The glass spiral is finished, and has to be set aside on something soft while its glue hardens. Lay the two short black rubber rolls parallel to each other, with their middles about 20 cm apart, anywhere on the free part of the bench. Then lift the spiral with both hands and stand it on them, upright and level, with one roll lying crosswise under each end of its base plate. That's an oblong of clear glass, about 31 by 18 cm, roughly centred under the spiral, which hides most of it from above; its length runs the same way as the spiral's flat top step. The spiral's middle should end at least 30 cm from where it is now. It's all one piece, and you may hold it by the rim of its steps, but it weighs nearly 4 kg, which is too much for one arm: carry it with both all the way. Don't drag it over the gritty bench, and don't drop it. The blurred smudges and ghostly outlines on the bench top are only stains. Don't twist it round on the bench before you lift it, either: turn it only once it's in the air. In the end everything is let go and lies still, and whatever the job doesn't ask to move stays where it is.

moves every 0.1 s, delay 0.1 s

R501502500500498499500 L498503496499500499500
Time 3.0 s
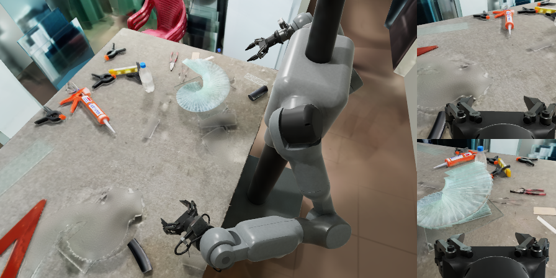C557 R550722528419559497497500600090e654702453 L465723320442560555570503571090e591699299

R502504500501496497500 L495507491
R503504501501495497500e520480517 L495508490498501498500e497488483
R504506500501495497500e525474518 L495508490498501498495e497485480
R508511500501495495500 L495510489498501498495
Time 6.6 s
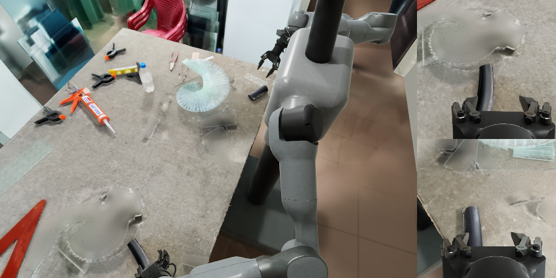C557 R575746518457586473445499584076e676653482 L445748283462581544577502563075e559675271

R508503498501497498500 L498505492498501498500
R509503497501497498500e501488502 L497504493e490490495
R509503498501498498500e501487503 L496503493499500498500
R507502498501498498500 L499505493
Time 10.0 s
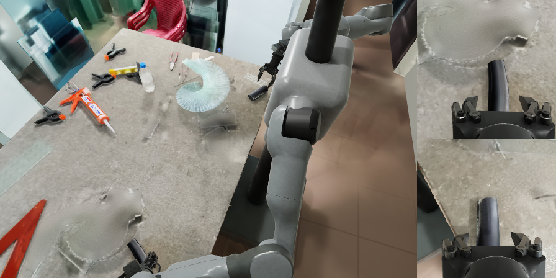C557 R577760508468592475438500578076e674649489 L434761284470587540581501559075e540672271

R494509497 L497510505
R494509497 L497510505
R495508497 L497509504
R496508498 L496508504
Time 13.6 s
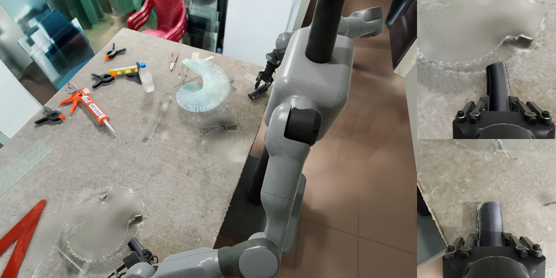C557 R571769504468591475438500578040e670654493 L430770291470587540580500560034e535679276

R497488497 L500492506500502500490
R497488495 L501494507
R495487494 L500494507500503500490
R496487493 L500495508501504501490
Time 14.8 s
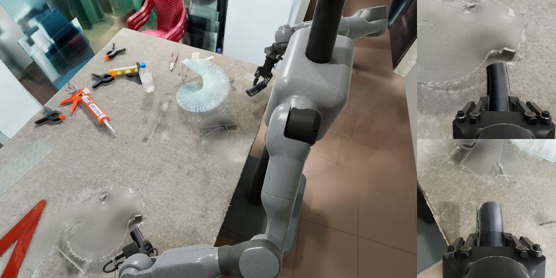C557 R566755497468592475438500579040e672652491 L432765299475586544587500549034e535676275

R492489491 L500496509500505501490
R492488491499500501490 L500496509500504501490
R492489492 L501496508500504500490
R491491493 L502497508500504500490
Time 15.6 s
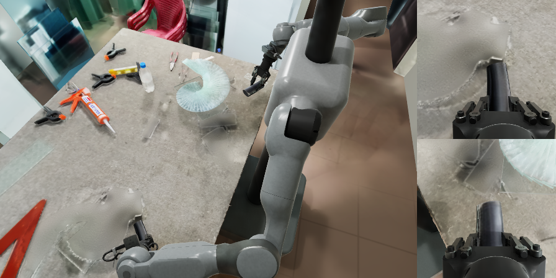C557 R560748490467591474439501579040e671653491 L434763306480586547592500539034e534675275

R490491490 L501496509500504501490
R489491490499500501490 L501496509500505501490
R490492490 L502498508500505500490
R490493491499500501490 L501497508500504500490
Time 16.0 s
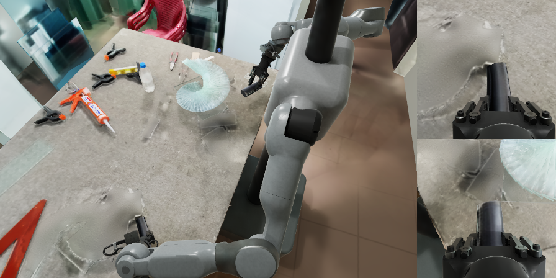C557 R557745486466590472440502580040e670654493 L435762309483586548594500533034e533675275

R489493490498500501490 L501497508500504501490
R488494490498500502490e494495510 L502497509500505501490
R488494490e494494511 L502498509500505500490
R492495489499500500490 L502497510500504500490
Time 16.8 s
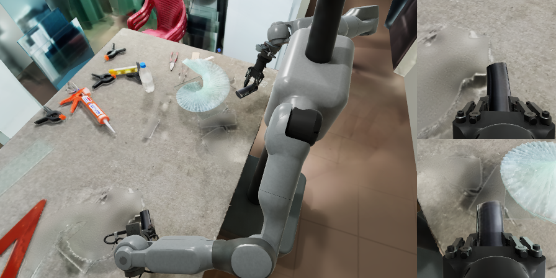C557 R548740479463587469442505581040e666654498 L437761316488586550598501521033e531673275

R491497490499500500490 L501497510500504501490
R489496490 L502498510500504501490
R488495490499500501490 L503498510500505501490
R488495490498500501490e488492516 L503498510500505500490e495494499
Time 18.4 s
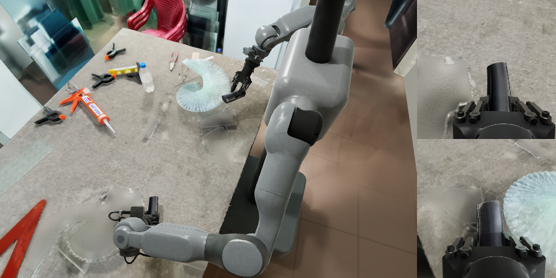C557 R530735465459584465446508584040e644644520 L442759330499586552600502498033e527671275

R490499490 L503499511500504500490
R488499490 L503499511500504500490
R487499491 L504498511501505500490e495494500
R487500492 L503498511501505501490e494493499
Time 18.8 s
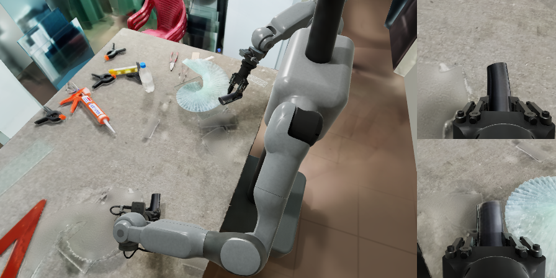C557 R526735461459584465446509584040e634638526 L444759333503586552600502492033e525671276

R488500492 L503499509499504501490
R488500492 L504499510500504500490
R489500492 L503498510500504500490
R489501492502499499490 L503499510500504500490
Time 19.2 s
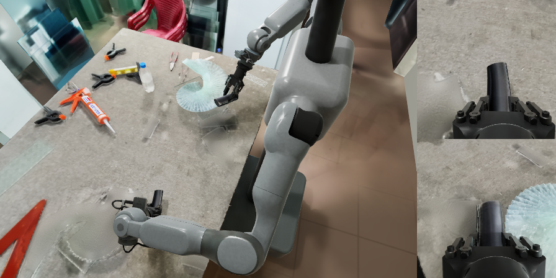C557 R521734458459584465446509584040e622633531 L445759337505586551599502486033e524670276

R488501492 L503498511500505500490
R487501491 L504499511500505501490e494495500
R487501492502499500490 L503498511501504501490e495493499
R487501492e461482502 L505499509500505500490
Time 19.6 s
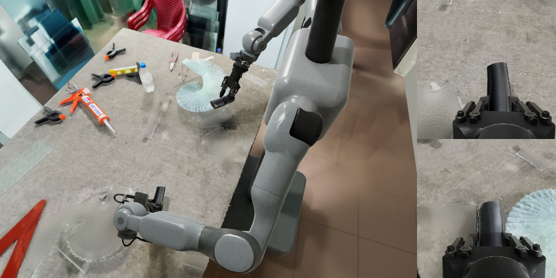C557 R516735455460585467446507584040e610628533 L447758341508586551598503480033e522670277

R487501491501498499490e461480500 L504498510500505500490
R487501494502498499490 L504498512500504500490
R487500494 L503499510500504500490
R488501492502499500490 L504499511500504500490
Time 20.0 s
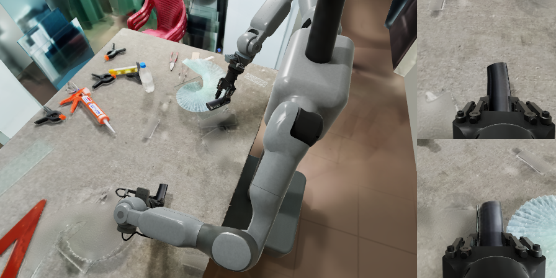C557 R511735453461586468446507584040e596622533 L448758344511586550597502474033e521670278

R487502493e464484494 L504499511500504501490e494495500
R486502492502498499490e463482492 L504499511500505501490e494493500
R486503495503498499490 L505499510500505500490
R484501494 L504499511500504500490
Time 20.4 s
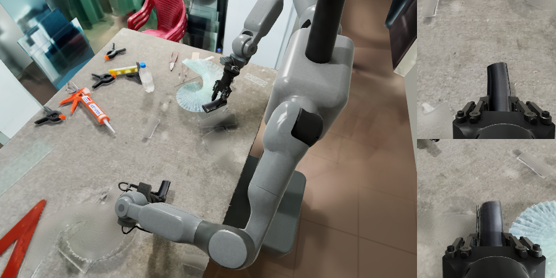C557 R506736450462587469445506584040e585617531 L450758348514586549595503468033e519670279

R486502492502499499490 L504499511500504500490
R486502493e469489489 L505499511500505500490
R487502492e472488489 L504499510500504500490
R487502495502498500490 L504499511501504500490e494495501
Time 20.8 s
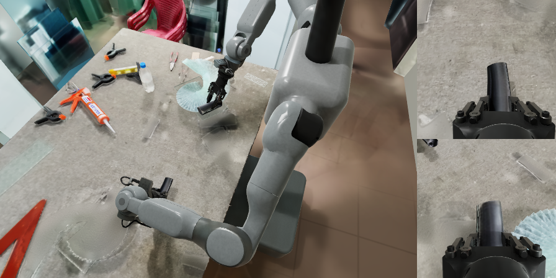C557 R501736448463588471445505583040e575615528 L452758352517586548593502463033e518671280

R486502495503499499490 L504499511501505500490e493494501
R485502494 L505499510500505501490
R485503493502498500490 L505499511500504501490
R486504494 L505500512500504500490
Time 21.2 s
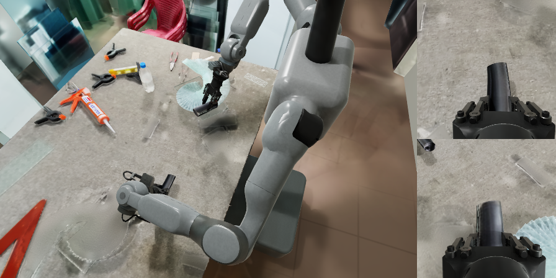C557 R495737446464589473444503583040e566612525 L454758356520586547590503457033e515670281

R486503493501499499490e476492487 L505500512500505500490
R486503493501500499490e476491485 L505499512500505500490
R486502495502499500490 L505499511500504500490e492495502
R486503496 L504499511500504500490e492493502
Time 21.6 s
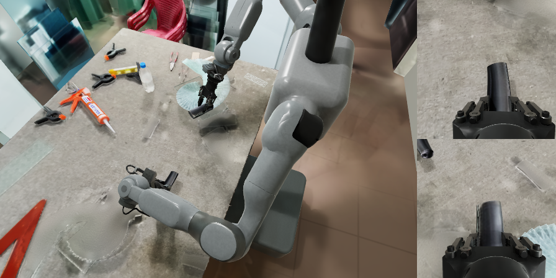C557 R490738444465590474444502583040e558611521 L456758360523586545588502452033e514672283

R485504495502499499490 L505500510499504500490
R486505494e481497487 L505500512500504500490
R485504493 L506500513500505500490
R486504494 L505499511500505500490
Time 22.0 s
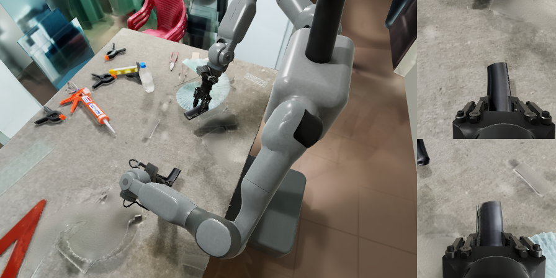C557 R484739443466591476444501583039e552610517 L458759364525586543585502447033e511671284

R486504494501499500490 L505499512501504500490e493496503
R486504494 L505500512500504500490e492495503
R487504494e484496486 L505500510499504500490
R487505495e484496486 L506500511500504501490
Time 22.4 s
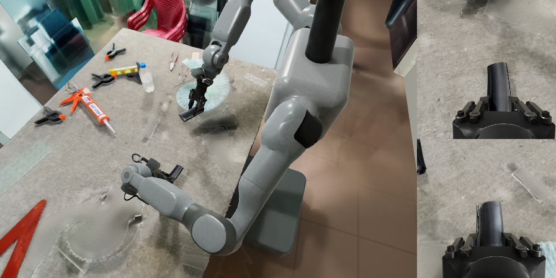C557 R479741442466591476443500582039e547610513 L460759368528586542581501442033e509671286

R486505497 L506500512500505500490
R485505497 L506501513500505500490
R487506495 L505501513501504500490e492497505
R487506495 L506501511500504500490e492494504
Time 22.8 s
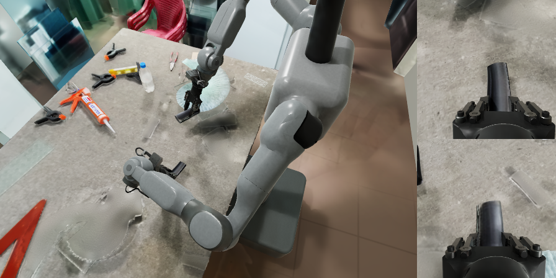C557 R473743441466591477443500582039e543610509 L463759373531586540578502437033e507673289

R487506495 L505500510500504500490
R486506495e487502488 L505500512500504500490
R487505495e487501487 L505501511500504500490
R487506497 L505501512500504500490
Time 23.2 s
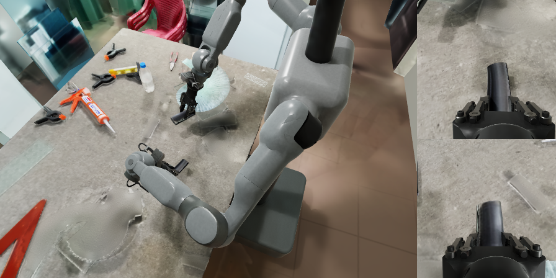C557 R468745440466591476443500582039e539612506 L465760377533587538574501433033e504672291

R487508497 L506501511500504500490e491496505
R488509497 L506501512500504500490e491494505
R488509496 L506502510500504500490
R487508496 L506502512500504500490
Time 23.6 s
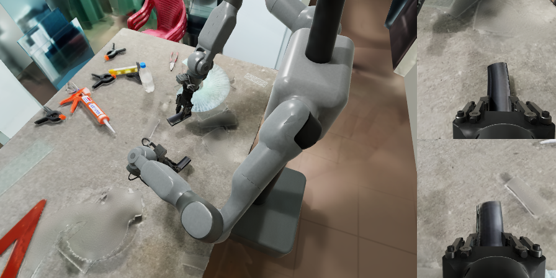C557 R463748440466591477443500582039e535613503 L467760381535587536570501429033e501672294

R487508496 L506502512500504500490
R487508496 L505501512500504500490
R488507496 L504502510500503500490e491495506
R489509496 L504503510500503500490e491493506
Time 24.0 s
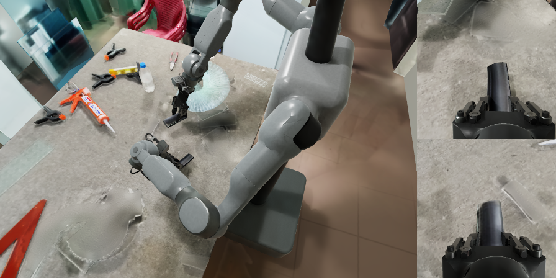C557 R458750440466591477443500582039e532616501 L470761386537586534566501425033e499673297

R490511497 L504504508499503500490
R491512497 L504504510500503500490
R490512497 L504503510500503500490
R490512497 L504504509500503500490
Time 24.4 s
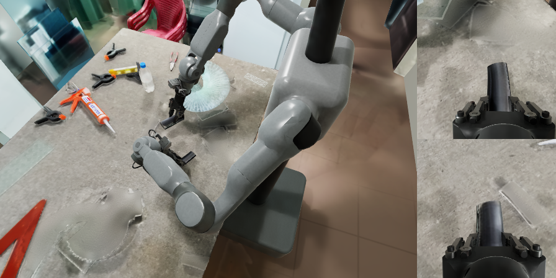C557 R453754440466591477443500582039e530620499 L472763390539587532563500422033e496673300

R490512497 L504504510500503500490e492496508
R490512497 L504504509500503500490e491494508
R491511497e496516498 L503503508
R494511498e498517500 L503504507500502500490
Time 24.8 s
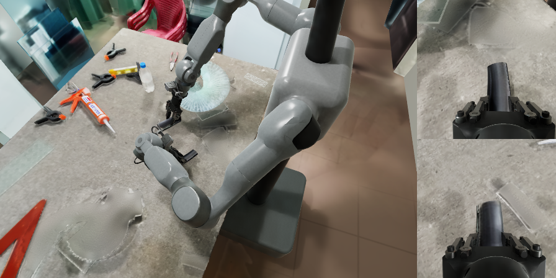C557 R449758440466591477443500582039e527624497 L473764394540587530560500420033e494673303

R496512497 L502505506
R497512499 L502505506
R497510497 L502504505500501500490e494495505
R497509497 L502504504e493494505
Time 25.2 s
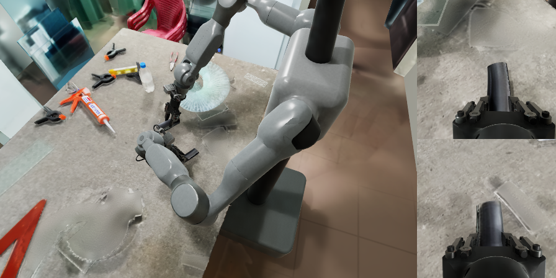C557 R447763440466591477443500582039e527628496 L475766397540587529558501419033e493673305

R497509497 L501504503
R498509498 L501503504
R499508497e500512501 L501503504500501500490
R499507497e501512501 L501503503
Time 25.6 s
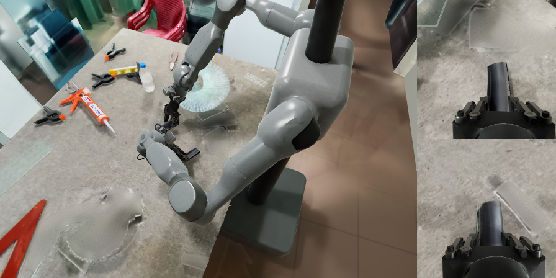C557 R446766440466591477443500582039e526631495 L475767398541587529557500418033e491672307

R498506498 L501503502
R498505500 L500503501e495495503
R499505498 L500504501e495494503
R500505497 L500504500
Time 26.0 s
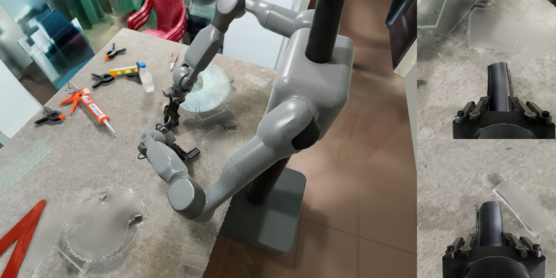C557 R446768441466591477443500582039e526634496 L476769399541587529557500418033e491672308

R500506496 L500504501
R500506497 L500504502
R500506497 L501504501
R500506497e501510501 L501505501
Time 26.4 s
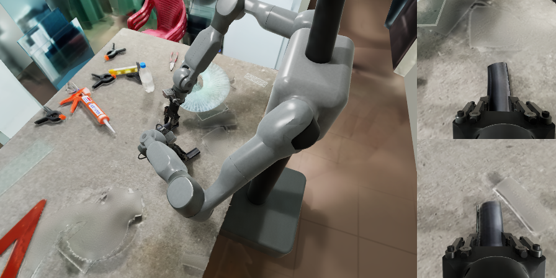C557 R446770440466591477443500582039e526636495 L476770400541587529557501418033e490672309

R500506497e501511501 L501505501
R500506498 L501505501
R499504500 L501504500e496496503
R500502499 L501502500e496496502
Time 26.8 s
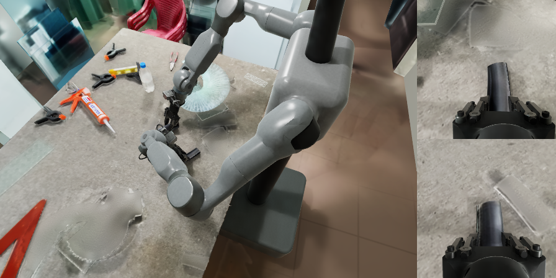C557 R446772440466591477443500582039e526638495 L476771400541587529557501418033e490672309

R500501498
R500501498
R500500498
R500500498
R500500498
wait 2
R500500499501500499516 L500500500500500500524
R500500499501500499516 L500500500500500500524
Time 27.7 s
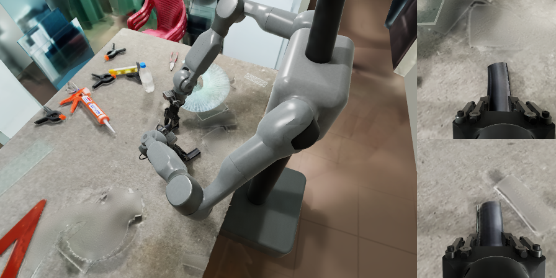C557 R446772440466591477443500582040e526638495 L476772400541587529557500418034e489671309

R500500499500500500514 L500500500500500500520
R499500501500500500505 L500500500500500500506
hold
hold
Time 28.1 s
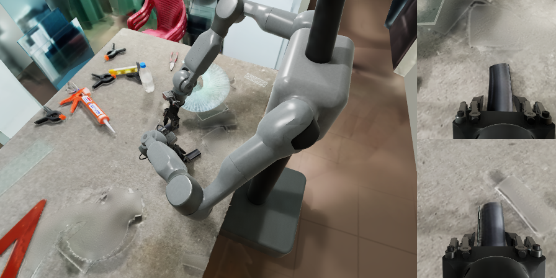C557 R445772439466591477443500582054e526638495 L476772400541587529557500418055e489671309

hold
R502494501 L499497500
R503488502 L499493499
R502484503 L499491500
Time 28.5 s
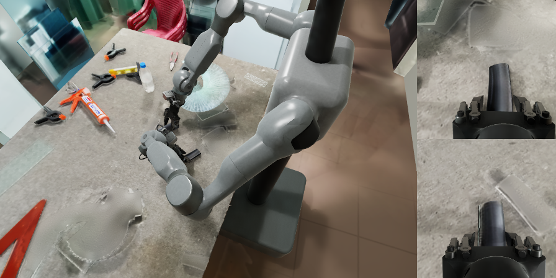C557 R446771439467592477443500582054e526638495 L476771400541587528557500418055e489671309

R500487503 L499492501
R502487504 L500492502
R504486505 L500492502
R504485506 L500491502
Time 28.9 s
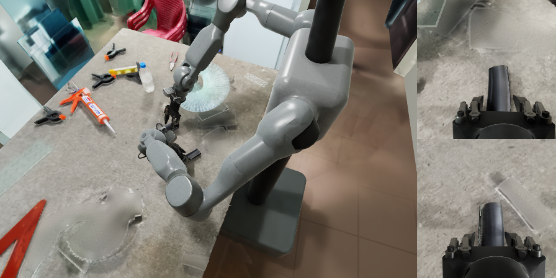C557 R448766440467592477442500582054e527634498 L476768400541587528557500418055e489670308

R504485506 L500491502501500501500
R504485506 L500491502
R504485506 L501491503
R503488505 L501493503
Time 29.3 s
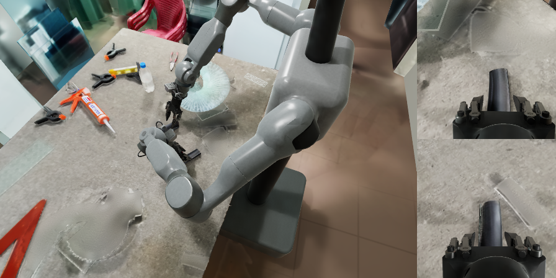C557 R450761442467592477442500582054e530630501 L476765400540587529557501418055e489668307

R504488506499501501500 L501494504502499501500e499493496
R505488507498501501500 L502494504503499502500e500492494
R505487508497501501500e508485507 L503494503502499502500
R505486508e508483506 L504494504502499502500
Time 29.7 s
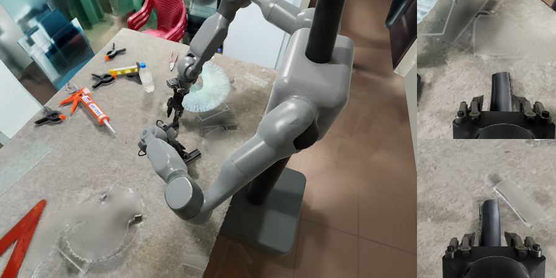C557 R452757444466591475443502582054e533626504 L477763401539587532558504419055e489666305

R506487509498500500500 L503494505502500502500
R507487508 L503494505502500502500
R507488510498501500500 L503493506503499502500
R506489507498501501500 L502494504502499502500
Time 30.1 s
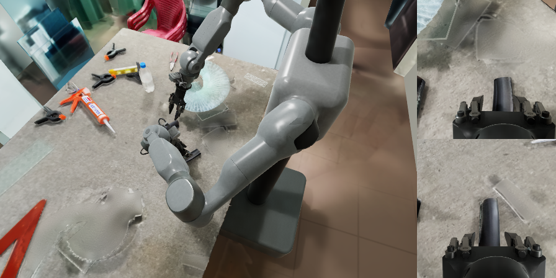C557 R455752446466590472443504582054e536621507 L478760403536587535559508419055e490665303

R505489509497501501500 L503497504502499502500
R506489509497501500500e510488507 L503497506502499502500
R506488511497502500500e511487507 L504498505502499502500
R506488510498501501500 L503497506503499502500
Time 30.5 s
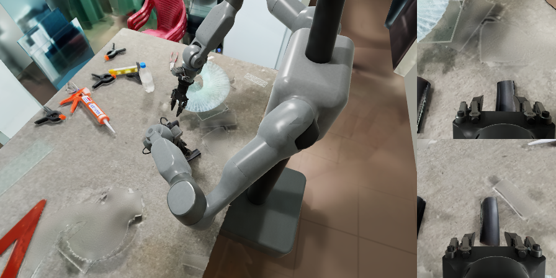C557 R457748449466589469444507583054e541618510 L478759405533587538560512421055e491665301

R506488510497501501500 L503498505503499502500
R507488509497501500500 L503498505502499502500
R506488510497501500500 L504497506502499502500
R505490509 L503497506502500502500
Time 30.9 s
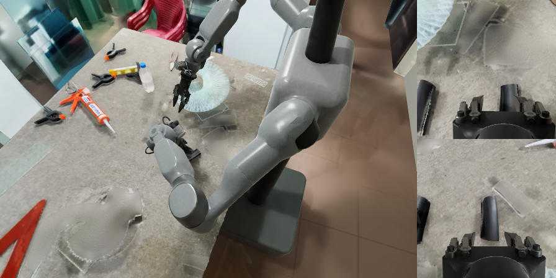C557 R460743452465587466445511583054e545615514 L479758407529586541561516422055e492665299

R505490510497501501500 L502498505502500502500
R507489509496501501500 L501499505503499502500
R507489512497502500500 L502499505503499502500
R506489511497501500500 L502499505502499502500
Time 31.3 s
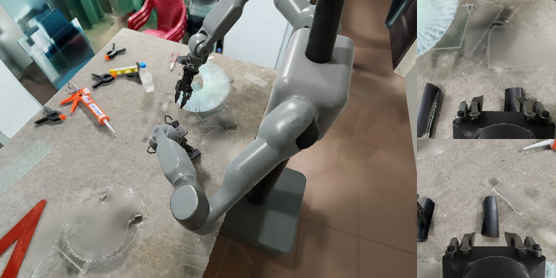C557 R463739455464585462445514583054e551614517 L479757409526586544561521423055e493665298

R506489510496501501500 L502498506502499502500
R506489511496502501500 L502499506502499502500
R507489511497501500500 L502499506502499503500
R505490510497501500500 L502499505502499502500
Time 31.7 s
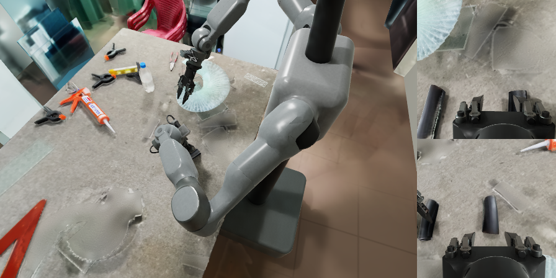C557 R465735458464583458446518582054e557613520 L480757411523585547561525425055e494665297

R505491510497501500500 L502499505502499502500
R506491510496501500500 L501499505503499502500
R506489511496502501500 L502499506503499502500
R505489512496502501500 L501500505502499502500
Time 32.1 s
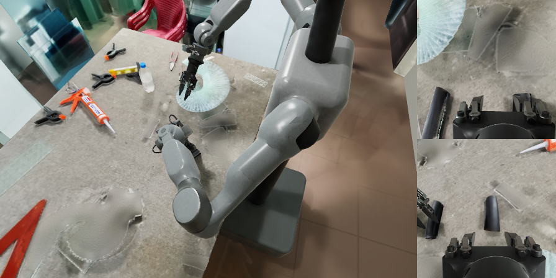C557 R468732461464581454447522582054e562612523 L480756413519584550562529427055e495665296

R506489511496501500500 L501499506502499502500
R505490512497502500500 L500499506502499502500
R505490513497502501500 L501499506503499502500e505506498
R506491510496501501500 L501499505502499502500e505506498
